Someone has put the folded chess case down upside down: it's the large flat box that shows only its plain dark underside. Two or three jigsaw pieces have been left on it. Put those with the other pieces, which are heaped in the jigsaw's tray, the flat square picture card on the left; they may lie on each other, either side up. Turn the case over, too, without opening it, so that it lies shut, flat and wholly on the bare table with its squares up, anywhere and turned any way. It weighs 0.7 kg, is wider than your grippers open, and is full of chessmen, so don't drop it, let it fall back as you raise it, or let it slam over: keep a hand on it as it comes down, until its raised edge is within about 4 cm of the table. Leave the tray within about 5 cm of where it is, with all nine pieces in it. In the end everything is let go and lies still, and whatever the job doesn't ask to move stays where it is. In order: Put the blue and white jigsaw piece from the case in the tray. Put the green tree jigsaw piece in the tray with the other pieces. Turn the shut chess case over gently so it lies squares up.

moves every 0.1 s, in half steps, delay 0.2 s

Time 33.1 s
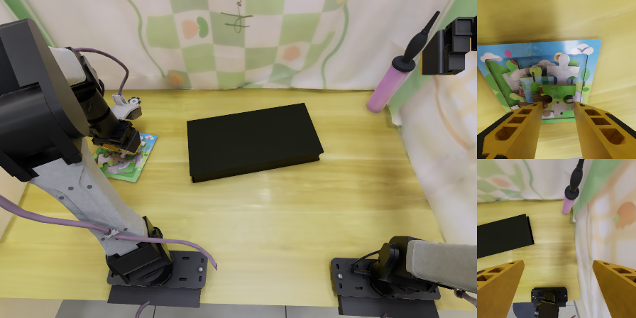C559 R585564332502590544600500494094 L419634340506600495597493477040

L491490504504498505500
L491490504504498505500
L493490503
L493490503
L493490503
L493490503
L492490501
L494490500
L494490500
L494490502
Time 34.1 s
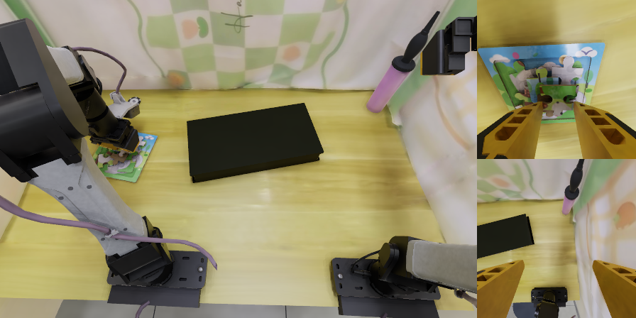C559 R585564332502590544600500494094 L419634341506600496597494477040

L496490502
L496490502
L496488502502498504522
L496484502502500504522
R491516504500496504500 L498464501508498494512
R479530507502490510500 L501442502514496487500
R465552508503484516500 L525428498523494477500
R451560508503478523500 L552420500531496470500
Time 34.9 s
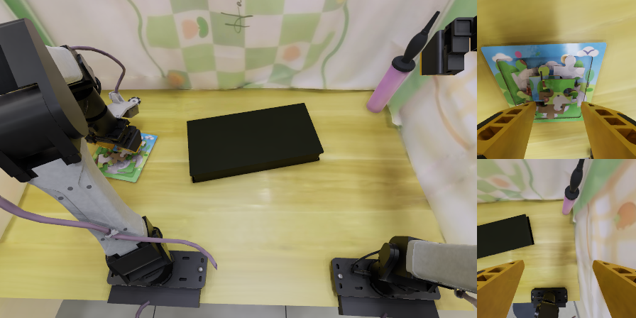C559 R585566333501590544600501495094 L418632340507600496598492479061

R454546504501478519500 L558434499528498473500
R448548507502476521500 L575454488525498468500
R444554511507472523500 L590474473523496462500
R446552505505474522500 L585480471519496464500
R441554503504472524500 L585478475521494463533
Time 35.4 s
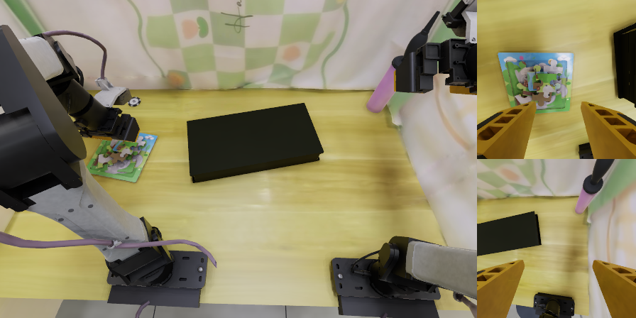C559 R578578336486588545599513505094 L426621339521597512596481481061

R438556507506470526500 L588480478523494462533
R440554506506472524500 L586484477522494465515
R437556505505470526500 L588486476522494465500
R436558508505468526500 L591490475523494462500
R437560505505470526500 L588492472519496462500
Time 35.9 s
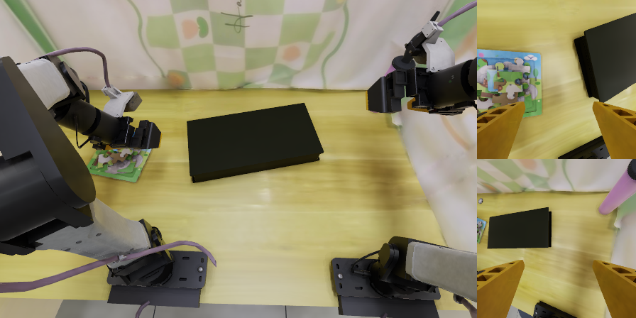C559 R569590338468584544595526518094 L439619334537589526593467482093

R437566505503470527500 L590494473519498462500
R434570504501468528500 L591500475520498461500
R440562502500470526500 L584500473518498464500
R441566499499470529500 L580506475516498465500
R442568501502470530500 L576510479514500466500
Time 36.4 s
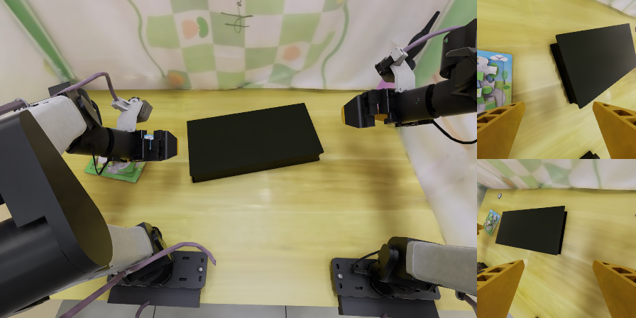C559 R560604341450577539586539533094 L452620329550577539587454481093

R446562497501472528500 L569512478508500468500
R452562490500472526500 L559514480507500471500
R459554491504474524500 L548514484506500474500
R463552490503476523500 L543514484505502476500
R469542487502478521500 L539512486502504480500
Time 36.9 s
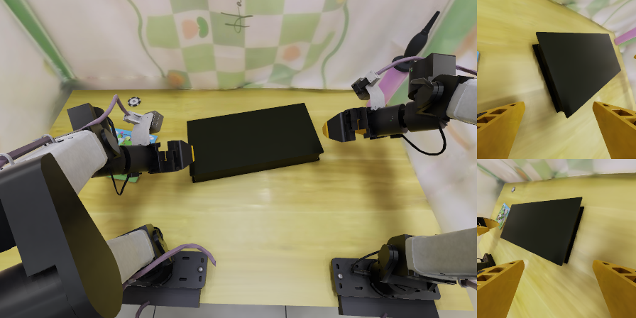C559 R553617343435569533575549545094 L460624328557567548582446479093

R476532489503482518500 L537510484501504482500
R480528489504484516500 L533510486501504482500
R483524490504486514500 L532512484500504485500
R485522489504488514500 L531512485500506485500
R487520490504488514500 L530512483498506486500
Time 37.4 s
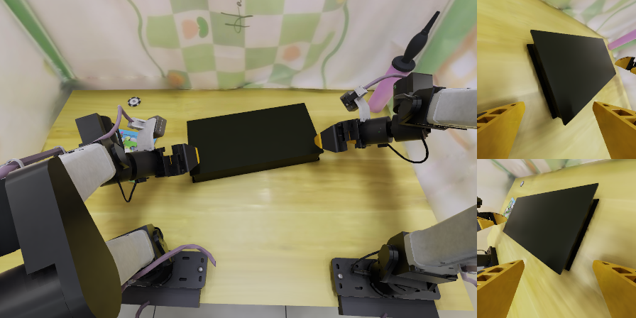C559 R549625342427563526566555552094 L462626329560561552579443477093

R489520489501490513500 L528512484498506486500
R490520491503490512500 L529512481498506486500
R493516494505492511500 L529514481498506486500
R495510493504494509500 L527510482497506488500
R497504493501496508500 L525508481495506489500
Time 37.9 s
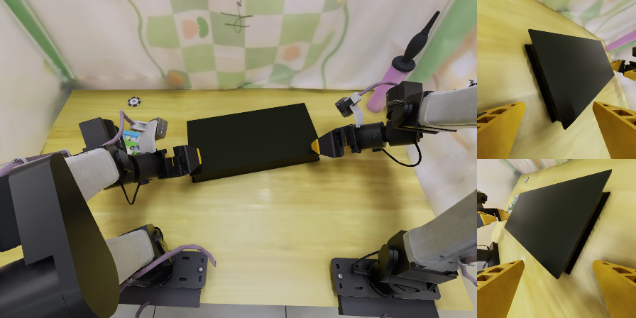C559 R548628342423560523561557555094 L463627329561559553577441477093

R497502493500498506500 L523506484496506491500
R498502494500498506500 L523506484496506491500
R498502494500498506500 L523506482498506490500
R498502494500498506500 L521506483499506492500
R498502494500498506500 L521506483499506492500
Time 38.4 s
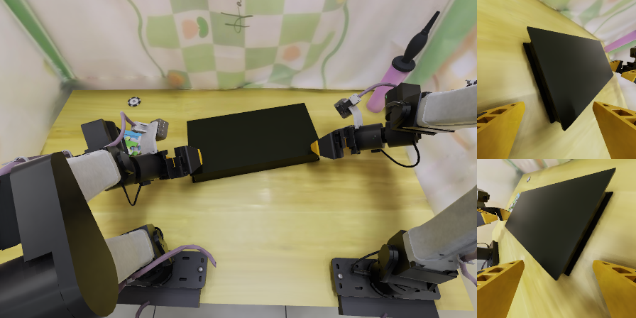C559 R548628341423559523560557556094 L464627329561559553577440477093

R498504494499498507500 L522506484499506492500
R498504494499500507500 L520504485499506492500
R498502494499500507500 L521504483497506493500
R498500494500500506500 L521506483497506493500
R498500494500500506500 L522504484497506493500
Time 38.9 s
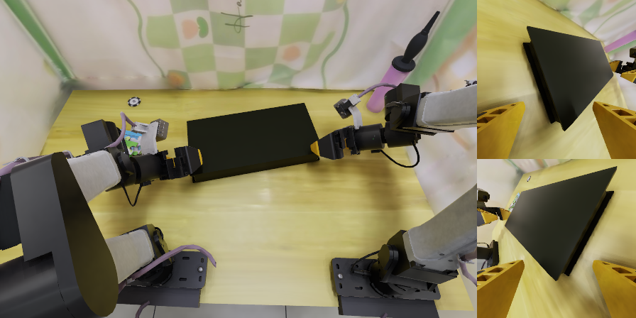C559 R548629341423559522560557557094 L464627329561558553577440477093

R498500494500500506500 L521506483497506493500
R497500493499500507500 L521506483497506493500
R497500493499500507500 L519504483499506492500
R498500494 L519506483499506492500
R500502496 L519504483499506492500
R500502496 L519506483497506493500
R500502496 L519506483497506493500
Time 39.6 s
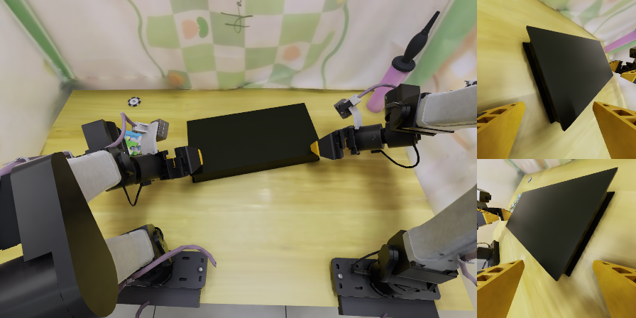C559 R547628341422558523559558557094 L464627329562558553577440477093

R498502494 L519506483499506492500
R498502494 L519506483499506492500
R498502494 L519506483497506493500
R498502494 L519506483497506493500
R498502494 L519506483499506492500
R498502496 L519506483497506493500
R499504498 L519506483497506493500
R501502497 L519506483497506493500
L519506483497506493500
L519506483499506492500
L518504486497506493500
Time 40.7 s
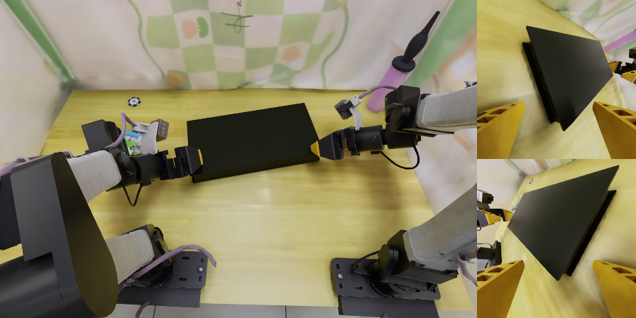C559 R547628341421557522558559556094 L464627329562558553576440477093

L513502490498506496500
L510500493
L508500494
L509500496
L507500497
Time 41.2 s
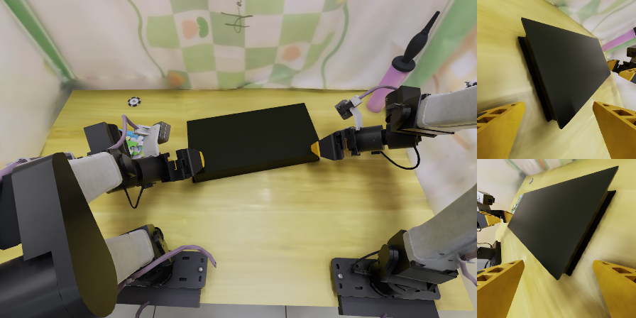C559 R547628341421557523558558557094 L466628327564558551575438477093

L507500497
L507500497
L507500497
R480502489500496500500 L527500491506516498500
R463502479500492500500 L547500487509528501500
R454498478500488500500 L554498484509532501500
R450490484502486499500 L551498483508530499500
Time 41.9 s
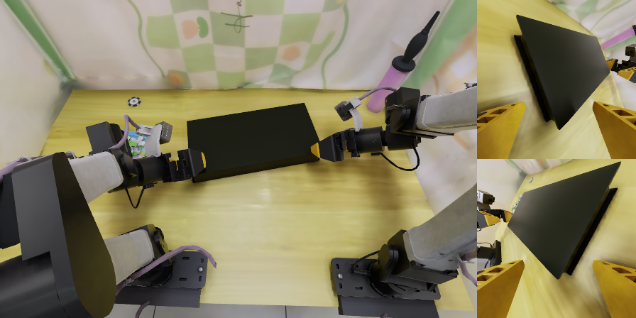C559 R546630339420557521557559557094 L469628327566557548573438473093

R455476491505486507500 L545490483508524492500
R459468491505490511500 L541484483507520486500
R464464491504490516500 L535480485506516482500
R464464491504490516500 L534480483506516482500
R450454484504486524500 L547468478508522473500
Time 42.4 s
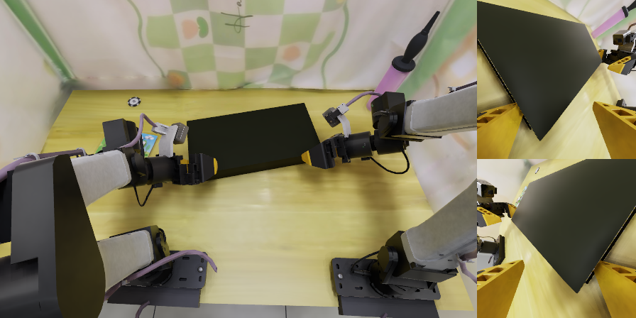C559 R541631336419556515553561559094 L474627325572556541569438463093

R436442477503482533500 L560456472511528465500
R438444476503482533500 L558456473511528465500
R439444478503482533500 L558458473509526466500
R439444478503482533500 L558458473509526466500
R439444478505482533500 L558458473509526466500
R439444478505482533500 L557458471509526466500
R439444478503482533500 L557458471509526466500
R439444478503482533500 L557458471509526466500
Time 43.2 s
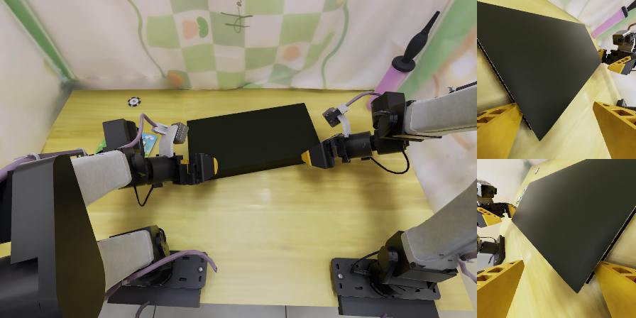C559 R541631336419557515553561559094 L474627325572556541569438463094

R439444478503482533500 L557458471509526466500
R436422477506482534500 L558438473511528465500
R433400476508482535500 L556418474515530463500
R430380467509484537500 L549396477519530464500
R424364463514484539500 L541382485529530466500
R424382463511482541500 L539392494534528466500
R421388451506480541500 L532390499540526466500
R419390441503480542500 L528386499540526466500
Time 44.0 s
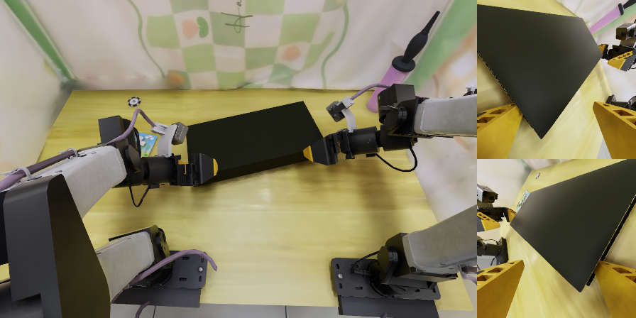C559 R540621335421557520557557559094 L475622321574557536567435465094

R417378433506482541500 L522376501543526469500
R422390444506480541500 L528388505545526468500
R422392439504478540500 L526390506548524471500
R419394432501478539500 L523390503544522471500
R418384424505478537500 L519386503544522471500
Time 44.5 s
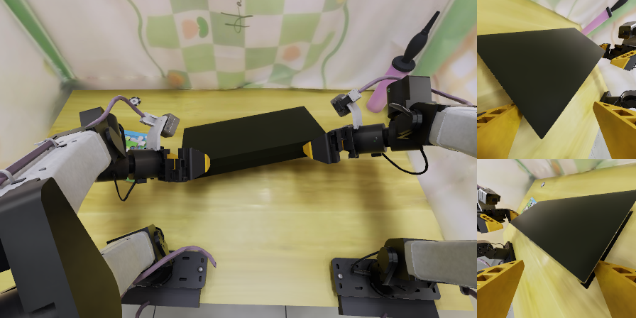C559 R538612330422557525560558556094 L471613319576556535566437459094

R423396435506476539500 L524400510544520471500
R422398433504474540500 L522406510545520472500
R421396425503474538500 L518404506540518472500
R417386418505474537500 L514400507541516474500
R422398429506470539500 L518414516545514477500
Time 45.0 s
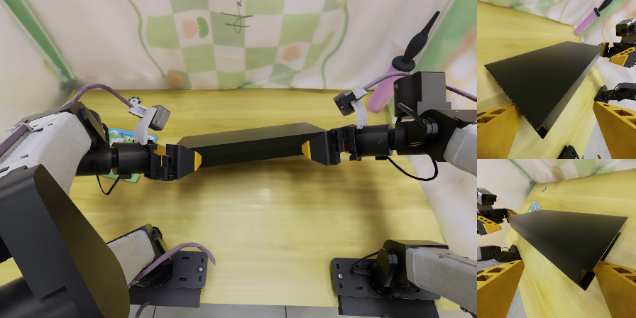C559 R535603324425558531564556552094 L468604317578554532562439451094

R424402428503468538500 L517416515543512478500
R425406436490466539500 L522414517527510476500
R426396442483466537500 L523410523516508476500
R427390470476466541500 L529414538502506473500
R431388496474468541500 L538424545488506472500
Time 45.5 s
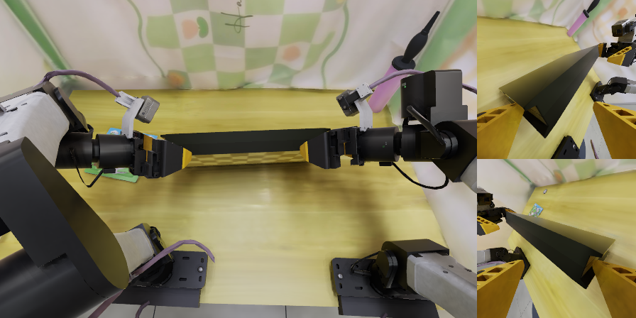C559 R533599319425560529566560546094 L466597318579553530560442445094

R433396522475470543500 L545438555477506471500
R434400534478472546500 L547446560470504469500
R433410548479474548500 L553458569469502468500
R433420557482476549500 L557464574469502468500
R434422534494476548500 L559462551480502467500
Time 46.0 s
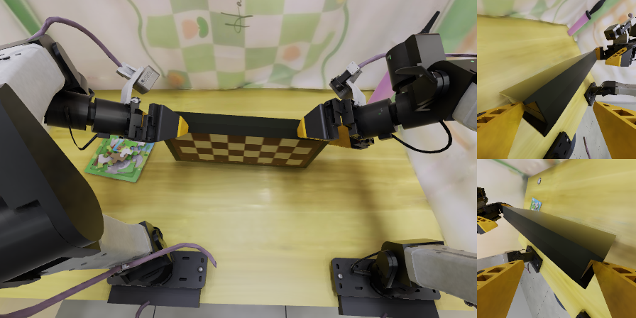C559 R532597327425565512566571526094 L465594329580557518559433455094

R433436532495478545500 L560468550483502466500
R436452540494478542500 L568472558487504464500
R436456540495480539500 L570470557491504463500
R438476539498480536500 L575476560496504460500
R440494538500480530500 L581478563502506458500
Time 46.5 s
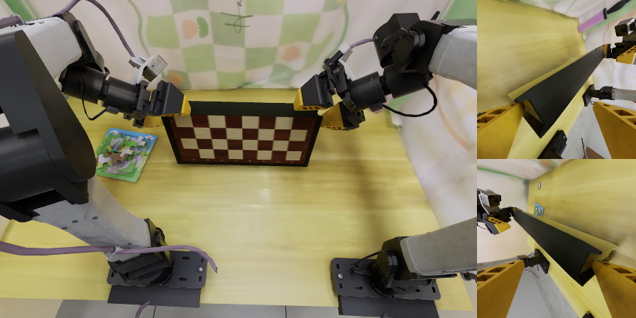C559 R531597341420560505560578518094 L464600341577563509562428468094

R440504538499480529500 L582486561502506458500
R438520528503480527500 L585502553502508458500
R436532523506480526500 L587516546502508458500
R434526502502480525500 L584508530500508459500
R429526491505478526500 L585510521503508460500
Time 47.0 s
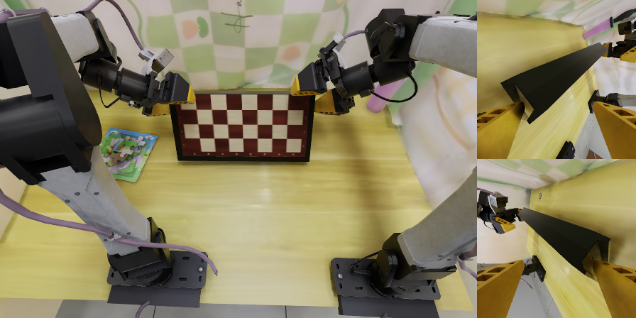C559 R532603355420559510559577524094 L465607354578562512561430464094

R426522490514476529500 L583510521511510459500
R425526488519476529500 L581514518515510459500
R425526477517474530500 L581514507514512457500
R423504467511474530500 L581494496508512458500
R424496463508474529500 L580486490507512456500
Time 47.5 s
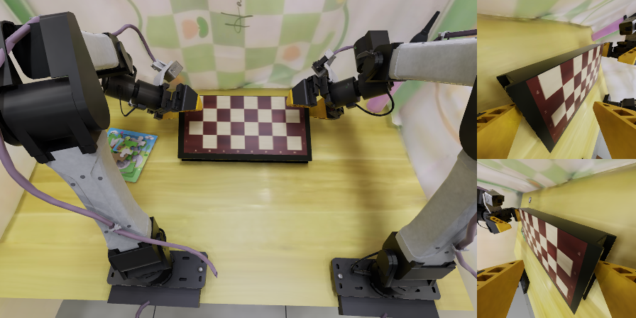C559 R533618360421560516562572531094 L466620360577562515562432461094

R424488465511474530500 L580482490510512457500
R424488465509472531500 L580482488508512458500
R424484463506472530500 L580478488506512458500
R424480463506472530500 L577474487506514458500
R424476463506472530500 L579470486506514458500
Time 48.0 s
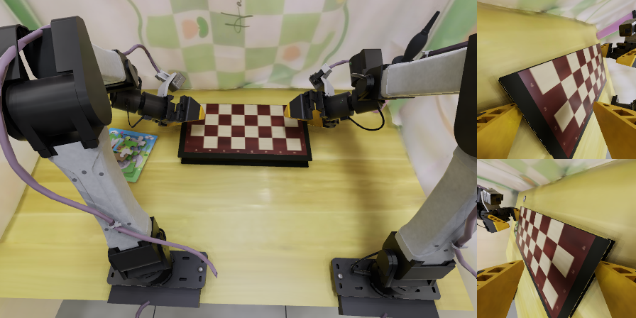C559 R533626360422560519562570535094 L466627360577561517562433459094

R424474463506472530500 L577470487506514458500
R423478461505472528500 L577474483506514458500
R422484459505472528500 L578480480506514458500
R422484459502472525500 L578480480505514461500
R423482457499472524500 L579480477502516462500
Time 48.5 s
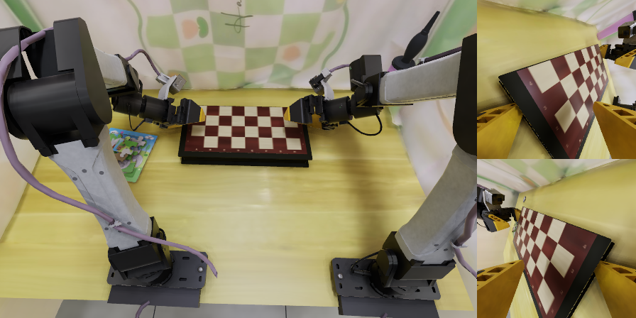C559 R533627360421557523561569539094 L466628360579559519561433458094

R422482455497472525500 L579480475499516466500
R422482455497472525500 L579478475499516466500
R420480455497472523500 L579478475499516466500
R420480455497472523500 L579478475499516466500
R420480455497472523500 L579478475499516466500
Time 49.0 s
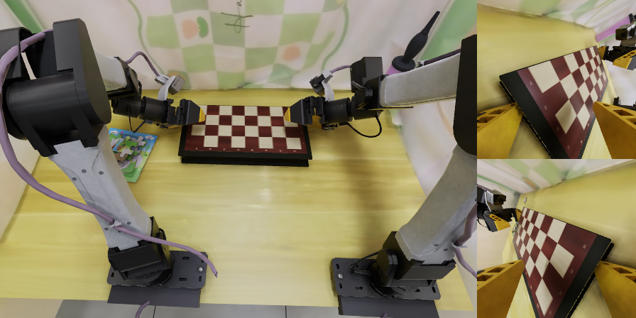C559 R533627360421556523561569540094 L466628361579558520560433457094

R420482455497472523500 L579480475499516466500
R420480455497472523500 L579478475499516466500
R437490464495478515500 L563486480497514473500
R454500474494484507500 L548492484497512482500
R473506481496490500500 L528498490498508490500
R492514490496498491500 L510502493497506499500
R516512487495500489500 L486500488498506501500
R539508484495502489500 L461498486
R549486477500502485500 L448484481503502507500
R554464475507504480500 L438472483509498516500
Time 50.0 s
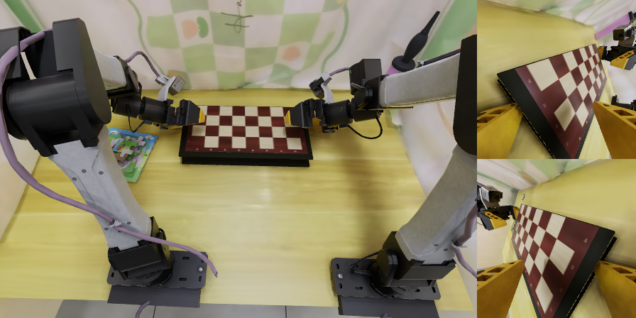C559 R536630356422560518562570535094 L465628357580558515559429460094

R540436470514506472500 L448448474511496526500
R529414470518506466500 L460424467515496535500
R518410464514508461500 L473412457514494538500
R512416460512510460500 L482418447507490538500
R504422457508514458500 L485428439501486539500
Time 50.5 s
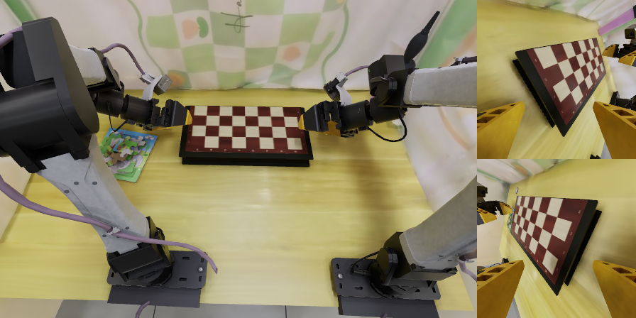C559 R543618347433571522573559533094 L458616351570568521569442458094

R501422452504516457500 L488430436499484539500
R505446472504516468500 L488456455497486529500
R510462502509514479500 L492482475497492519500
R510474519510512487500 L495506487493494509500
R505476517509508490500 L498508490493498505500
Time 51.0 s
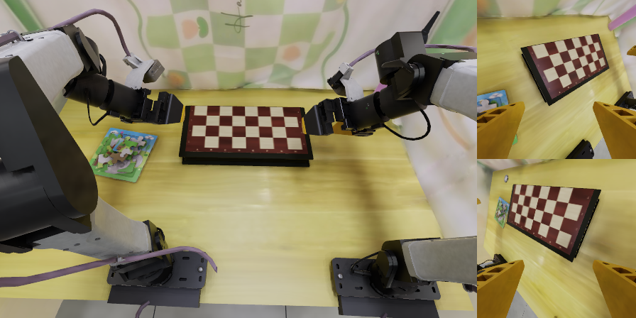C559 R543609338447581523584546530094 L456604343556578527581455462094

R501474517510504492500 L501506491
R498472516510504493500 L501504491
R498470516511502495500 L501504493
R498470516509502496500 L501504493
R498470516509502496500 L501504493
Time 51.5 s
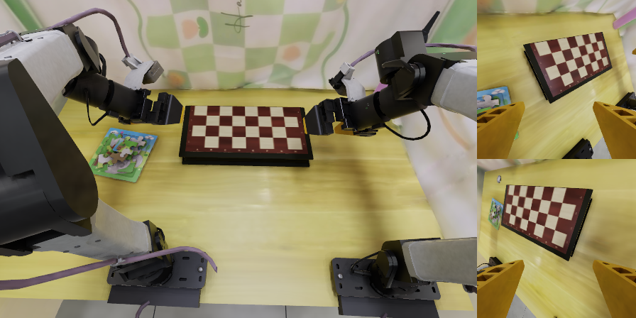C559 R543610338449583524585544528094 L455605342555579526582455464094

R498470516509504496500 L501504493
R497470519511504495500 L501504493
R497470519511502495500 L501502493
R498470516511502495500 L500502496
R496470517511502495500
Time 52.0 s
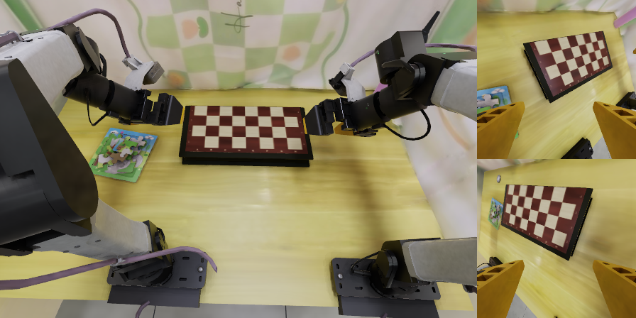C559 R544610338449583523585545527094 L455605342554580525582456464094

R496470517511502495500
R496470517511502495500
R499470518511502495500
R499470518511502495500
R499470518511502495500
R497470519511502495500
R497470519511502495500
R497474514509502496500
R498478512507502497500
R498478512508502499500
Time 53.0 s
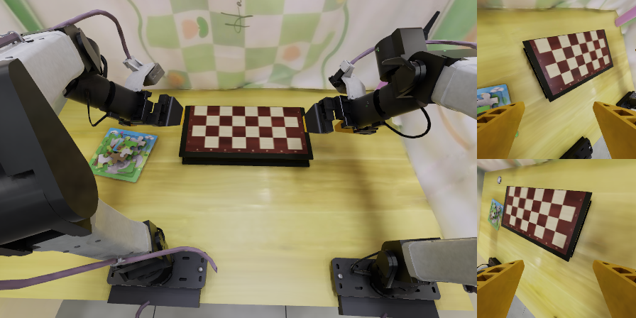C559 R543609339450583525586543528094 L455606341554580524582456464094

R498478510508502499500
R498478510508502499500
R498478510508502499500
R498478510508502499500
R498478510508502499500
R498480510507502497500
R499484509506502498500
R500492506
R502496504
R502496504
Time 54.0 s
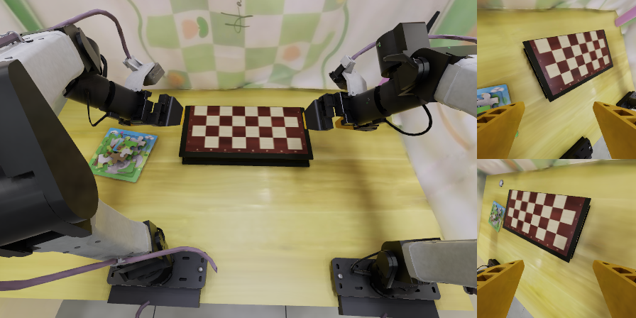C559 R543607340450583527586542529094 L455605341554580525582456464094

R501496502
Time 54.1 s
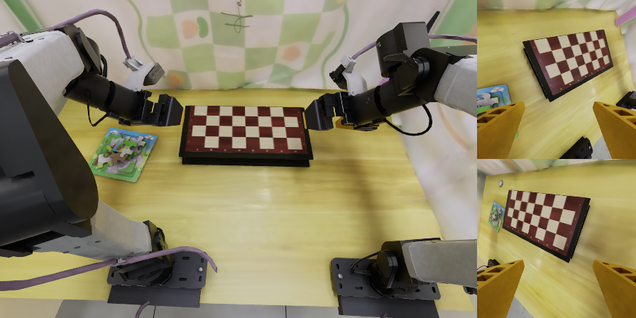C559 R543607340451583527586542529094 L455605341554580525582456464094

done
